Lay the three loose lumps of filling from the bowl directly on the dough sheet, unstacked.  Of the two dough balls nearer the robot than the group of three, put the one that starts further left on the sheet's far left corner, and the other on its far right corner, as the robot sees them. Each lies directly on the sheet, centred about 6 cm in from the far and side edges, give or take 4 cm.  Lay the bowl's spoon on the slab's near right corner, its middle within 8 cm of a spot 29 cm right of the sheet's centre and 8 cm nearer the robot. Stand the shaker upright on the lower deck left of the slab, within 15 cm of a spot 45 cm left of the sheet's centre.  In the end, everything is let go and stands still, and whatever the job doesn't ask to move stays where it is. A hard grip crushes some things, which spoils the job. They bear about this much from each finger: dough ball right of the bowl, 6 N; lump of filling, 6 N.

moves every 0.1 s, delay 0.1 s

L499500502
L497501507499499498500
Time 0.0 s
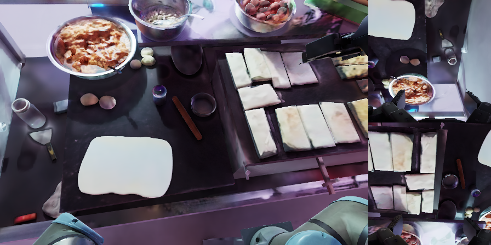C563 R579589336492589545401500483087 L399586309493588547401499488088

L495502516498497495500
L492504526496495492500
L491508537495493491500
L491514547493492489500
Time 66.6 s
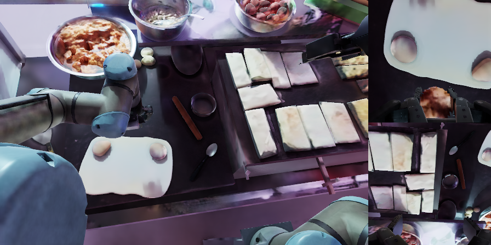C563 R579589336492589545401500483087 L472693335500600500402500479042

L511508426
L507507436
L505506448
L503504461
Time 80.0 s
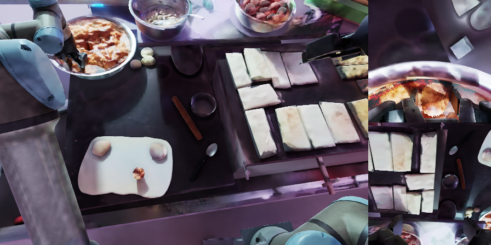C563 R579589336492589545401500483087 L404702411500600500405500530052

L500500500500500500506
hold
hold
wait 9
L500500500500500500485
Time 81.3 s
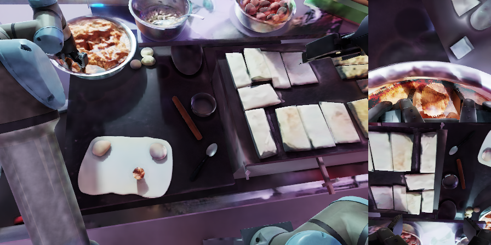C563 R579589336492589545401500483087 L404702411500600500405500530057

L500500500500500500485
L500500500500500500485
hold
hold
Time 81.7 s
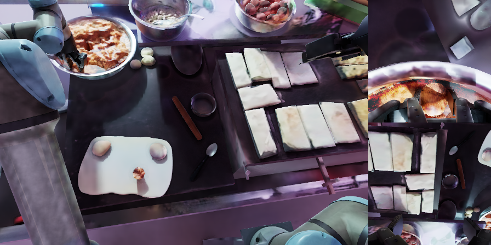C563 R579589336492589545401500483087 L404702411500600500405500530042

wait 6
L500498500
L500496500
L500490500
L499484501
L499479501
L499479502
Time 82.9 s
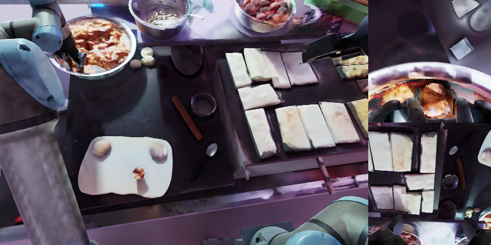C563 R579589336492589545401500483087 L404700410500600499405501530042

L499479501
L499484502
L499484501
L499483502
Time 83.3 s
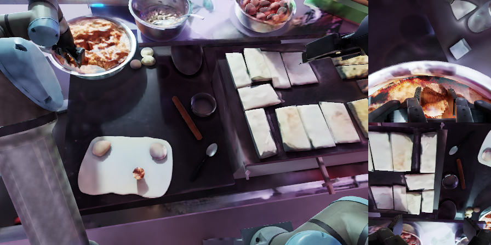C563 R579589336492589545401500483087 L404694410500600499405501530042

L499479501
L499479502
L499479501
L499484502
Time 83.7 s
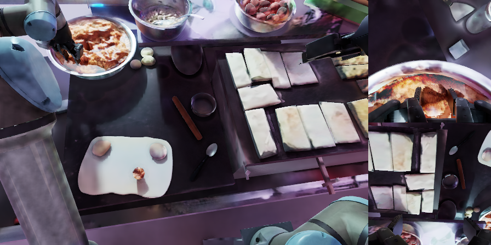C563 R579589336492589545401500483087 L404689410500600499405501530042

L499490501
L499495502
L499496501
L499496501
L500497501
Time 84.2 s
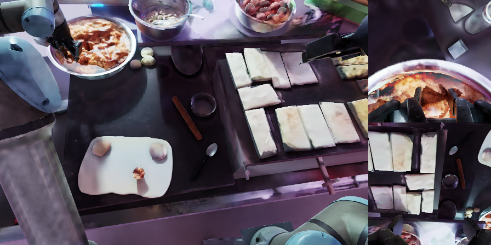C563 R579589336492589545401500483087 L404686411500600500405500530042

L500498501
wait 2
L502499499
L506500493
L512502484500499500500
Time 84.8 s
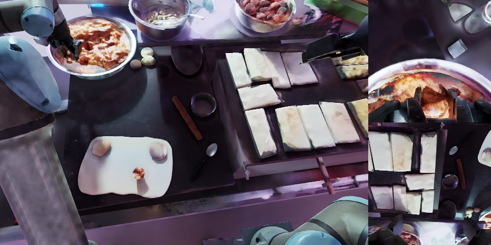C563 R579589336492589545401500483087 L404686410500600500405500530042

L520505475
L526506466500497500500
L531508458
L535509448500496500500
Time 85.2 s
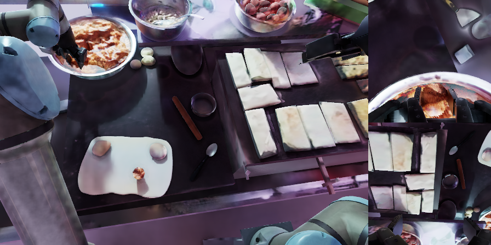C563 R579589336492589545401500483087 L411687401500600500404500528042

L538510441500497500500
L540511432500496500500
L540511426500496500500
L540512419500496500500
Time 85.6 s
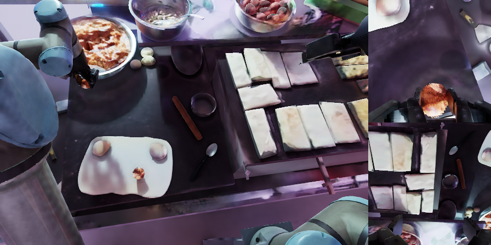C563 R579589336492589545401500483087 L424691379500600500403500524042

L539512416500496500500
L537513413500496500500
L534513412500496500500
L531513413500496500500
